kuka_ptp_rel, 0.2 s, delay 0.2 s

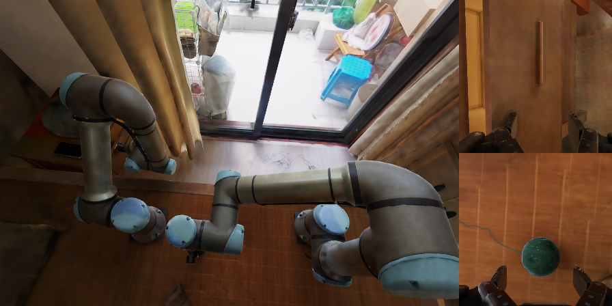R joints 174 -85 115 -120 -91 -5, -81 128 481, 0 0 -100, -100 0 0, 81. L joints 78 -49 143 -182 -45 -184, 398 605 260, 12 70 -71, -11 -70 -71, 64. Camera -163 21 1349, 47 -1 -88, 1 -100 2

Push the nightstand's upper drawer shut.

R: PTP_REL {A1 0.00, A2 -0.22, A3 -0.36, A4 0.59, A5 0.00, A6 0.00}
R: GRIP(80.4)
L: PTP_REL {A1 0.72, A2 0.22, A3 -0.27, A4 -0.68, A5 0.00, A6 1.05}
L: GRIP(63.8)
